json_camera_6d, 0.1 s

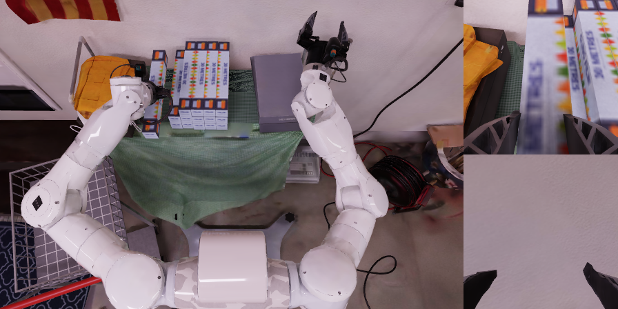R 273 -379 850, 25 -94 21, 94 29 20, 88. L -256 -209 975, 1 -28 96, 100 1 -1, 37. Camera 1024, 0 -38 -93
{"right": {"position": [0.273, -0.379, 0.850], "rotation": [0.248, -0.149, -0.957, 0.935, 0.294, 0.197], "gripper": 0.088}, "left": {"position": [-0.256, -0.209, 0.975], "rotation": [0.006, -0.959, -0.282, 1.000, 0.009, -0.009], "gripper": 0.037}}

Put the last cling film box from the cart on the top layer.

{"right": {"position": [0.273, -0.379, 0.850], "rotation": [0.248, -0.149, -0.957, 0.935, 0.294, 0.197], "gripper": 0.088}, "left": {"position": [-0.243, -0.242, 0.989], "rotation": [0.006, -0.971, -0.240, 1.000, 0.009, -0.011], "gripper": 0.000}}
